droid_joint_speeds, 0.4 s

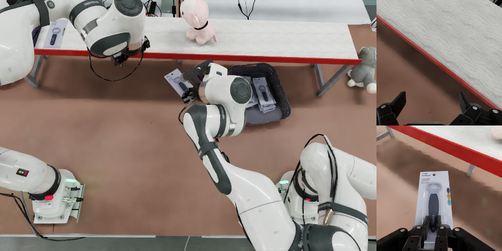R joints -27 -72 80 -138 89 130 -29, 330 -43 270, 49 37 -79, 59 -80 -2, 17. L joints -16 -4 -31 -117 20 114 -91, 435 184 336, 29 20 -94, 60 -80 2, 89. Camera -165 -25 1075, 40 -2 -92, 0 -100 2

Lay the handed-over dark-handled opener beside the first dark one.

[-0.04, 0.01, -0.05, 0.21, -0.10, -0.06, 0.04, 1.00, -0.10, 0.12, -0.07, 0.13, 0.06, -0.14, -0.27, 0.00]
